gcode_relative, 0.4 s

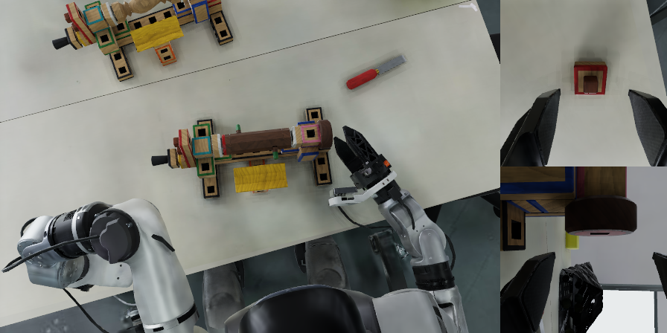R 281 -167 113, 92 39 1, 0 0 100, 71. L 162 308 53, -3 -1 -100, -93 38 2, 52. Camera 146 32 834, 16 -4 -99, -22 -98 0

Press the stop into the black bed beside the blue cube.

T1 G91 G1 X0.0 Y0.0 Z0.0 A0.0 B0.0 C0.0 S70.6
T2 G91 G1 X1.0 Y-0.8 Z-3.2 A-0.2 B-0.1 C-0.2 S53.3
